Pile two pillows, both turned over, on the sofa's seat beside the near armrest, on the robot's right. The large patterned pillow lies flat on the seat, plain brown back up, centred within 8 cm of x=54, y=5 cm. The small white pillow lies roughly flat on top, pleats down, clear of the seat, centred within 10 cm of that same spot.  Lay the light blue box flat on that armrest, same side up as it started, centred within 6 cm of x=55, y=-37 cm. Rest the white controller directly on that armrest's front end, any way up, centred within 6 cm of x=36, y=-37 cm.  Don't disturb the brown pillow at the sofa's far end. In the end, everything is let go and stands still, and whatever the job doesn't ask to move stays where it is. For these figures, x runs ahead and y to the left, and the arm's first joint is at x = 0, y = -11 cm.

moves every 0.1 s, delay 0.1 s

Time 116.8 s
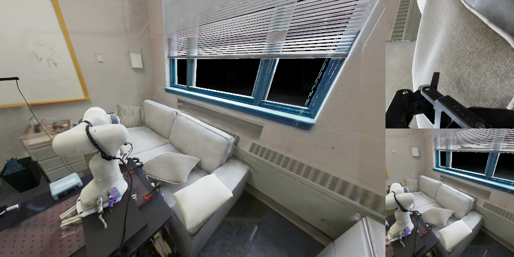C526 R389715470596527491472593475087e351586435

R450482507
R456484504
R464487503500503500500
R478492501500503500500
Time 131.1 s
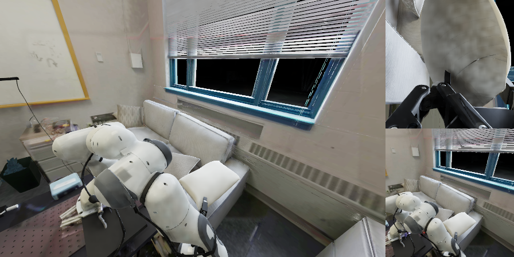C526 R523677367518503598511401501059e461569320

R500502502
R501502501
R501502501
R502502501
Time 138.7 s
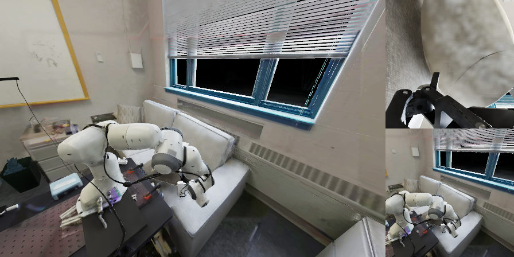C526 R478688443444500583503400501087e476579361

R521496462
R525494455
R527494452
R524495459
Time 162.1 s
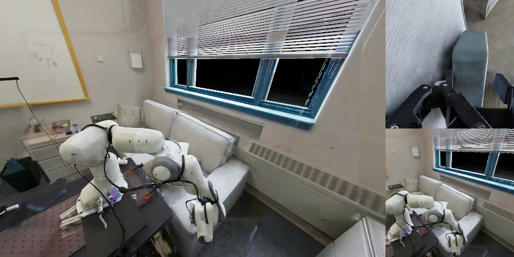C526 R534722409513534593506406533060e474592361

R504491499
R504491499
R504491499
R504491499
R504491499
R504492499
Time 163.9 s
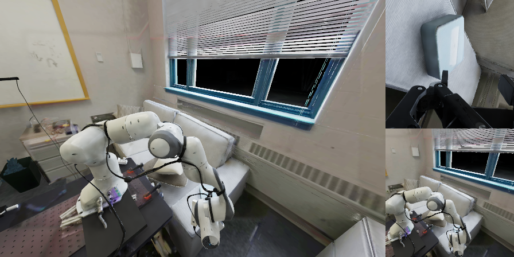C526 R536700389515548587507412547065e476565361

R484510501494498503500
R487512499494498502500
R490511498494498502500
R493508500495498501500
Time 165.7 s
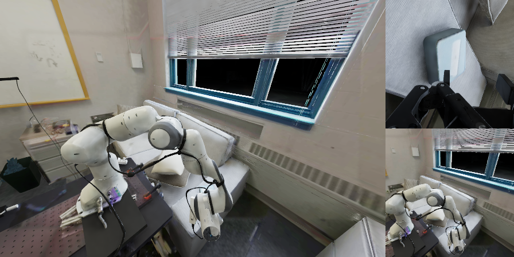C526 R531697390507556583504417556061e474556365

R487410516482480503500
R479403520480476502500
R472401522479473501500
R459411526481470499500
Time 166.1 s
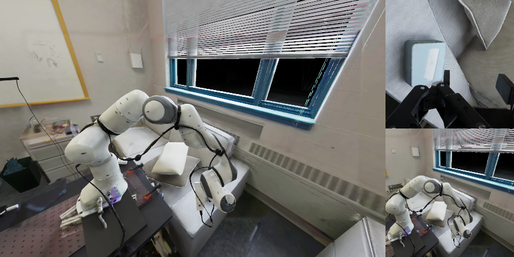C526 R528673394486568572489427567061e466536375

R450421528483468497500
R440438530486466494500
R434451530488464492500
R428463531491463491500
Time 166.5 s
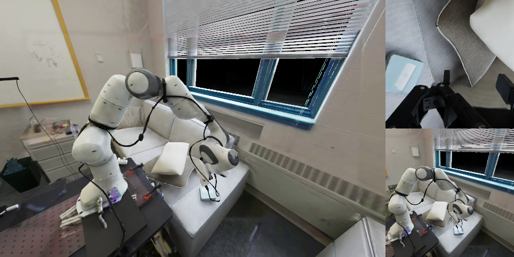C526 R515649403466579551461439569061e450516383

R425471532494462490500
R424475532496461489500
R424477532498461488500
R425477533499461488500
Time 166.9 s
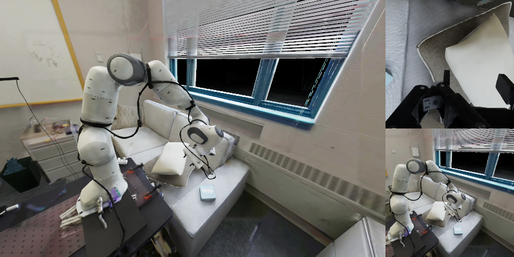C526 R490640414456586525428449548061e432503385

R426476534499460488500
R427476533499460488500
R429477533500460488500
R430480530501461488500
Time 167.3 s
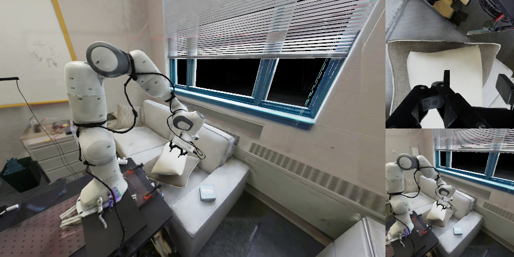C526 R467635425457590504411457513061e416496380

R431483527501461488500
R432487523502461489500
R433490520503460490500
R434495517504460491500
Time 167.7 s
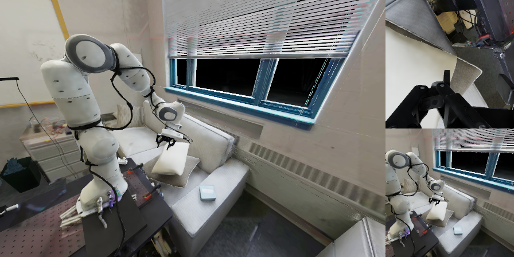C526 R447631432466593489409465480061e405493375

R434498515505460492500
R435502512506459493500
R435504510506459493500
R435506508507459494500
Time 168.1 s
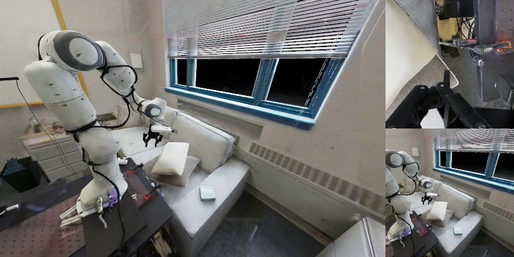C526 R426632436479596480424471442061e396492369

R435507507507459494500
R435508506508459495500
R435509507508459495500
R431511505508459496500
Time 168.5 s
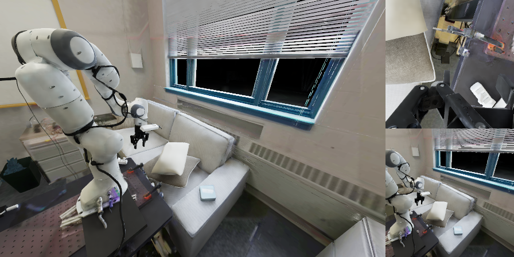C526 R403635437495598479458479411061e390492364

R426512503507460496500
R428513498507465497500
R430514494507471498500
R442512494506479499500
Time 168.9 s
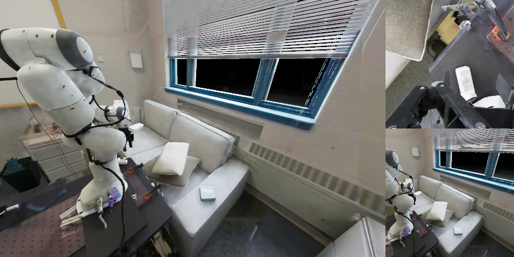C526 R384639436507599484491485402061e388492362

R452511495504486500500
R467507500503494501500
R478504504
R485502506501503503500
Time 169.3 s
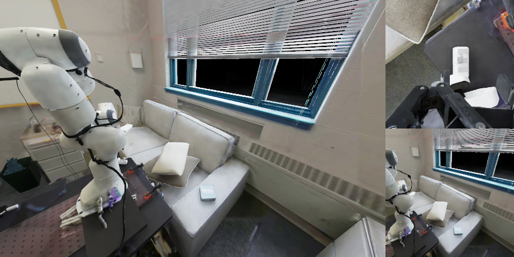C526 R373642433512599490510489401061e386493360

R488502506500504503500
R488501506500504503500
R488501506500504503500
R489501506500503503500
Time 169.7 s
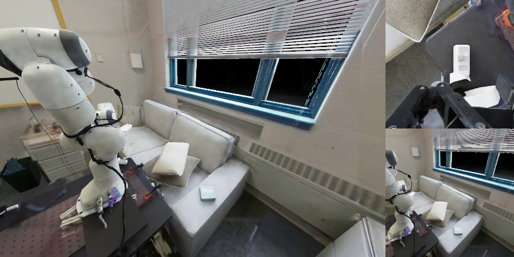C526 R372642433512599490509489401061e386493361

R490500505
R493500504
R496499502
hold
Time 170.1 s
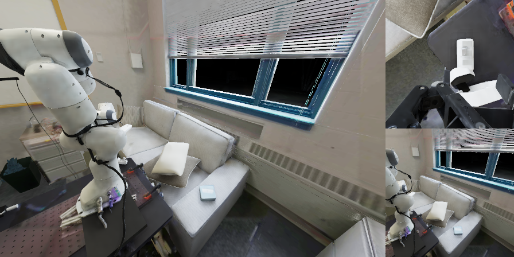C526 R370643434509599490507490401061e386492363

hold
hold
hold
hold
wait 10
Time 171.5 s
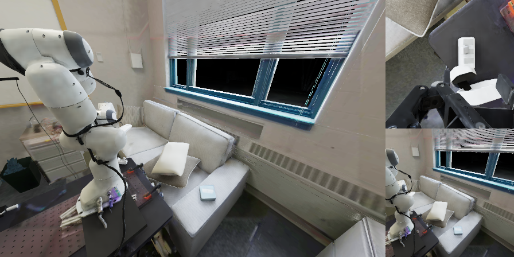C526 R370642434509599490507490401061e386492363

hold
hold
hold
hold
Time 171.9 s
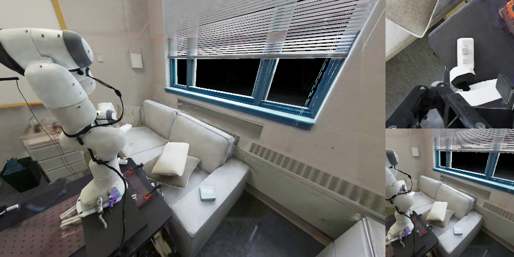C526 R370642434509599490507490401061e386492364

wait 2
R501509500
R502518499
R503532498
R504545498
R504550498
R501551497
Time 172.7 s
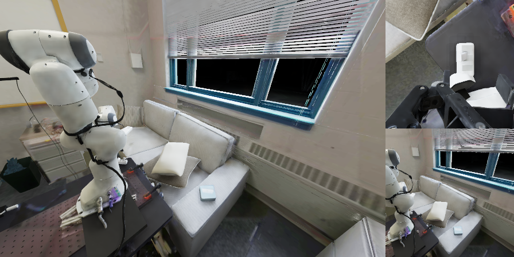C526 R372648433511599491508490401061e387493370

R497546498
R493540498499502503500
R491531501499502504500
R490525504499502504500
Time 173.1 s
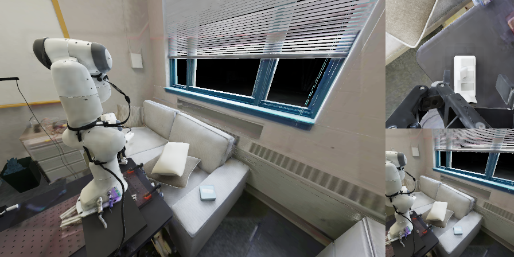C526 R375659430513599491509490401061e389494387

R490517506500502504500
R490512506500502503500
R490508506501502503500
R490506505
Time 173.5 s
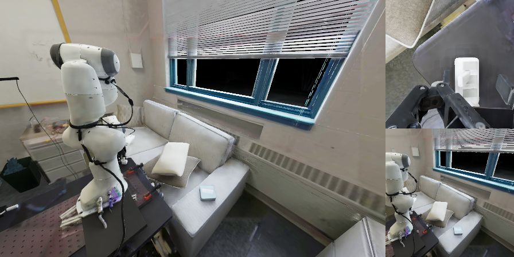C526 R375663430512599489508488401061e392497395

R491505505
R491505504
R492504503
R495504502
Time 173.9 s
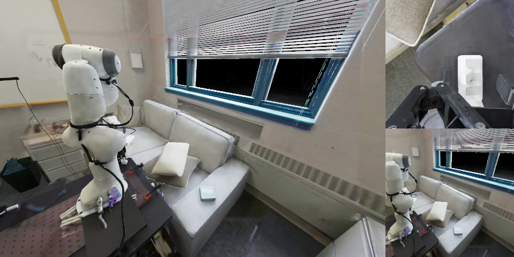C526 R373664431510599491508490401061e392497396

R497502502
hold
hold
hold
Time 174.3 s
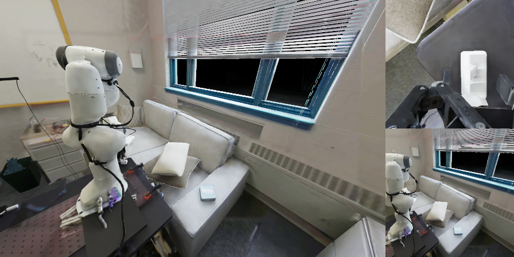C526 R372665432509599490507490401061e393498399

R502499500
R502499500
R502499500
R502499500
R502499500
R502499500
R502499499
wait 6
R500499499500500500460
R500499500500500500460
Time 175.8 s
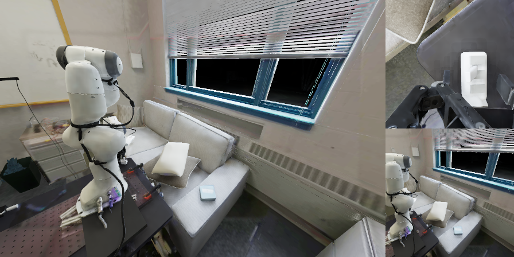C526 R372665432509599490507490401059e393498399

R500499500500500500460
R500500500500500500460
R499500500500500500462
R499500500500500500469
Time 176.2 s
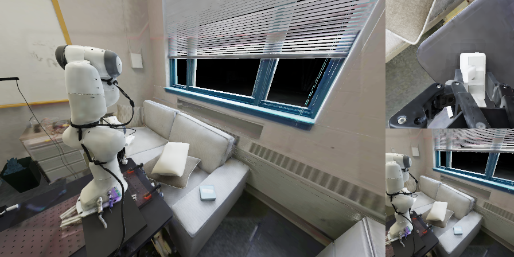C526 R373665432509599491507490401031e393498398

R499500500500500500469
R499500500500500500469
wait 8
R499496501
R499492501
R500483502
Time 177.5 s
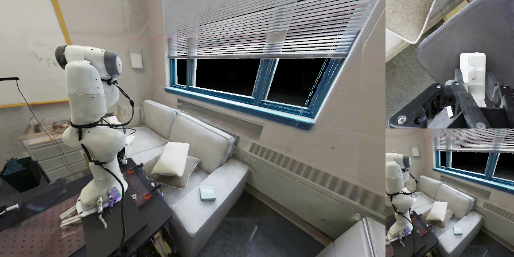C526 R372664431509599491507490401031e392497397

R502475503
R506458505
R508443507500498498490
R524430518501504497490
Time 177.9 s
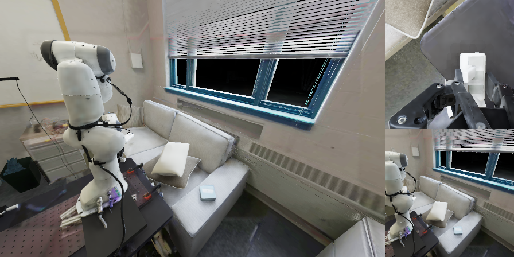C526 R370659433507599489505489401031e389495387

R538421528502510498490
R558430539502518498490
R572444546501525500490
R584460543499530502490
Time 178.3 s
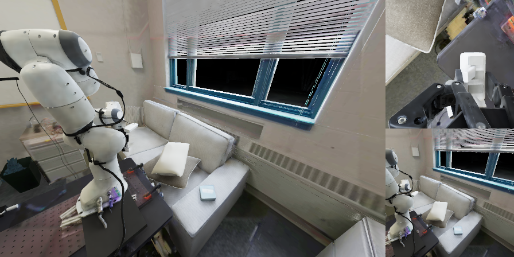C526 R382639441510599491492492401031e385493364

R591473539497532503490
R597483524496533503490
R599490513496533503490
R598498496496533503490
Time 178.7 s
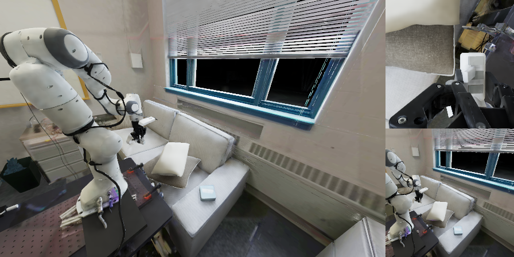C526 R409629450506599491460494409031e386492364

R597502484496532502490
R595506474496531502490
R595507469496531502490
R593511463497530502490
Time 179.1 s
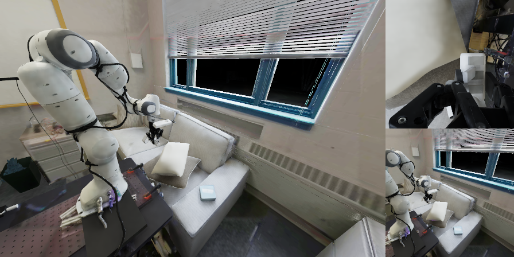C526 R438629445501599489432493427031e392492370

R592514459497530502490
R589520453497529502490
R587525449498528501490
R582532443498527501490
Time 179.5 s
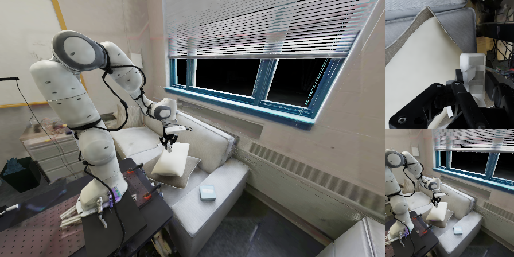C526 R464632430496599489414491451030e401492373

R578536438498526501490
R572541433498525501490
R569544429498524501490
R564552429498522501490
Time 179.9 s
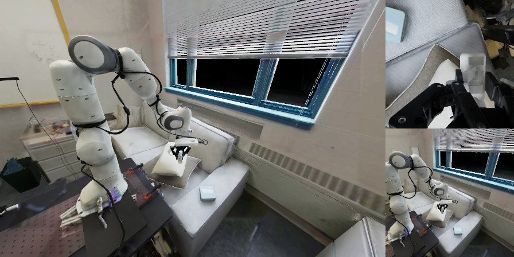C526 R485640411493599491403491476030e414495377

R560560430498521501490
R551574438498518502490
R544586445499516502490
R533599457499512502490
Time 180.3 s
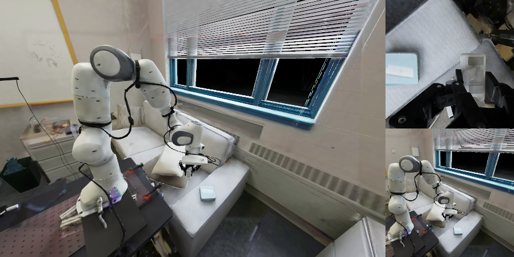C526 R501657388491599492400491501030e434504379

R524608466499509502490
R514614476499506502490
R508618483500504502490
R505617487
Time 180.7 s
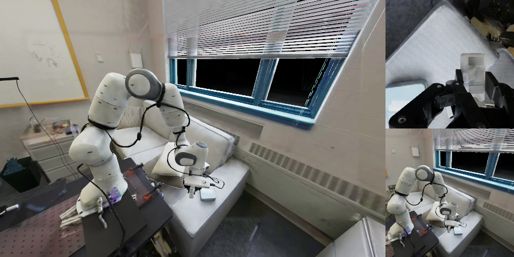C526 R504685379490599492401491510030e454522383

R504615488501502501490
R505603489
R505592490
R506574493
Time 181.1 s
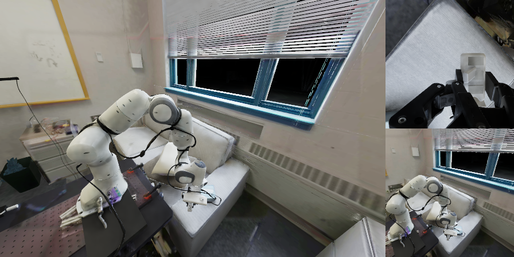C526 R503710376489599492401490513030e468542383

R507560495
R507540497
R506525497
R504514497
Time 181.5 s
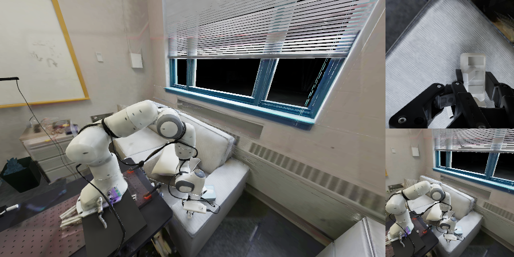C526 R504725376489599492401490513030e473556383

R502509497
R500507497
R498505497
R497503498
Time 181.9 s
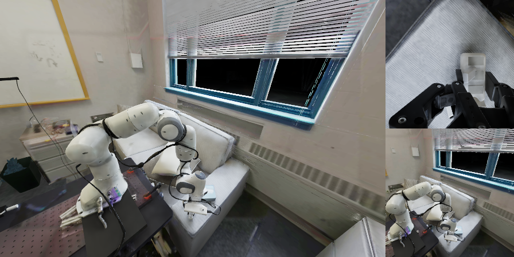C526 R505728375489599493401490512030e474559383

R498501500
R498500501
hold
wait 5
R499500500499501501540
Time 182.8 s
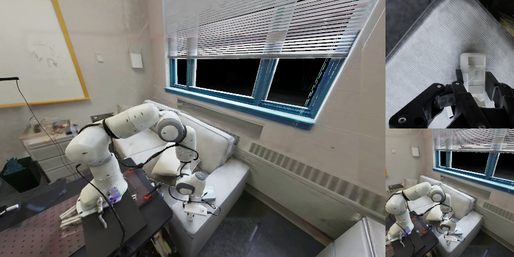C526 R505728375489599493401490512030e474560382

R499500500499501501540
R499500500499501501540
R499500500499500500540
R500499499499500500538
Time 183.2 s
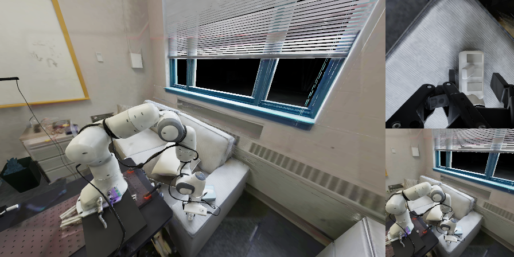C526 R505729375488599493401489512053e474560382

R501499498499501500529
R501499497499501500519
R501499497499501500510
R501499497
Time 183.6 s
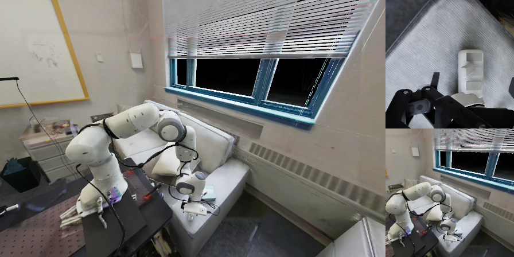C526 R505729375488599493401489512087e474560383

hold
hold
hold
hold
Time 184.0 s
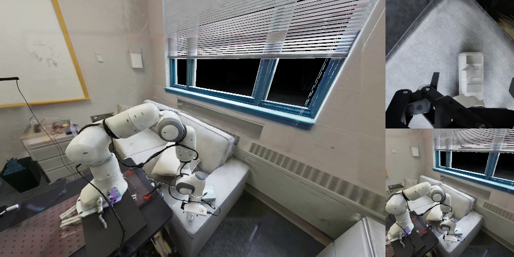C526 R505729375488599492401489513087e474559383

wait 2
R501491501
R502483502
R503468503
R504454504
R502435504
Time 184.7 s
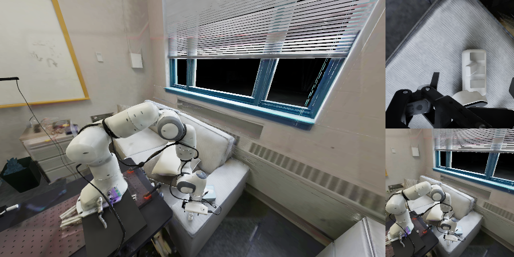C526 R507726375489599492401490513087e473557384

R501422505
R499413506
R497409506
R495417505e462428492
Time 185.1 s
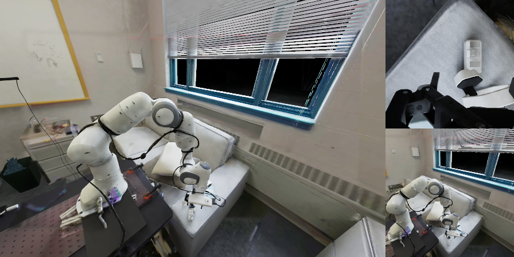C526 R511707377489599492401490513087e468542385

R493425504e463437490
R491441501
R491454498
R490471497
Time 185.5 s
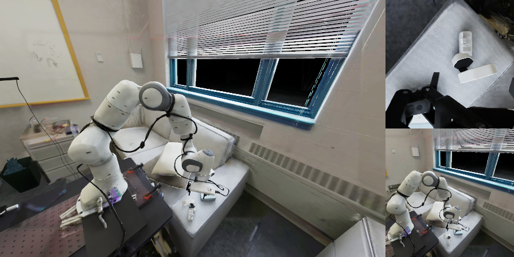C526 R513685379488599493402490514087e458525383

R491484497
R491493497
R493497497
R494497497
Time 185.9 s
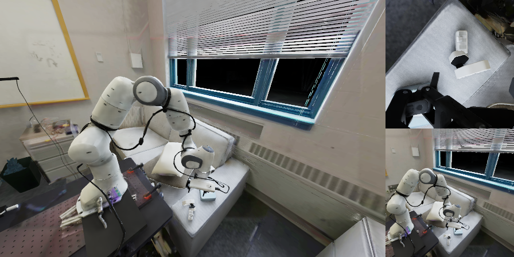C526 R512682379488599493402489514087e456521383

R496497497
R497496497
R498496498
R499497499
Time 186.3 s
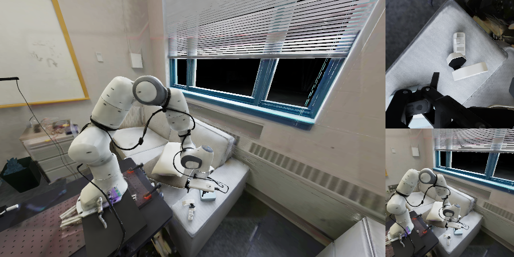C526 R510682379488599492402489513087e455521383

hold
hold
R502501500
R502502500
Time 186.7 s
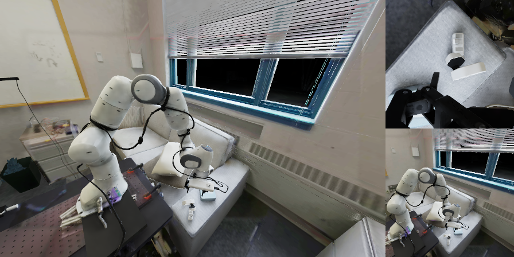C526 R510681378488599492401489513087e454520382

R502502500
R501502500
R501502500
R501502500
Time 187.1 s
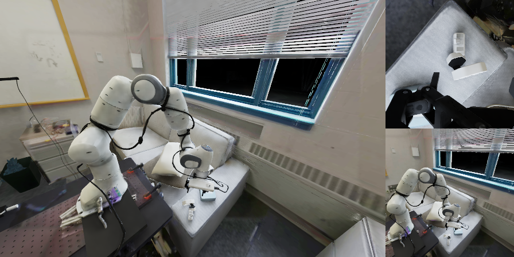C526 R510681378488599492401489513087e455520382

R501502500
R501502500
R501502500
R501502500
R501502500
R501502500
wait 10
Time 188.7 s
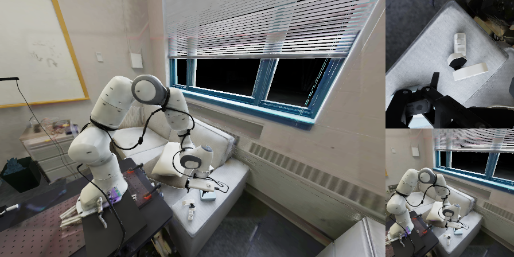C526 R511681378489599492401490513087e455520382

hold
hold
hold
hold
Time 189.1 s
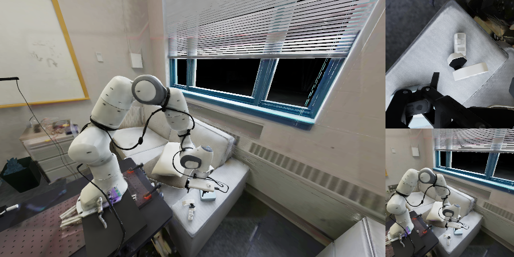C526 R511681378489599492401490513087e455521382

hold
hold
hold
hold
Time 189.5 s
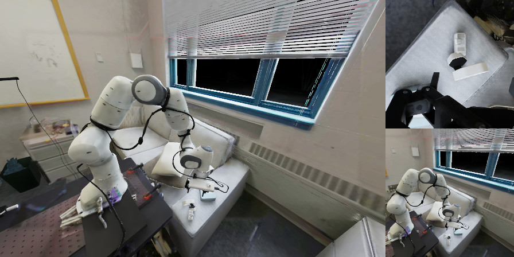C526 R511681378489599492401490513087e455521382

done
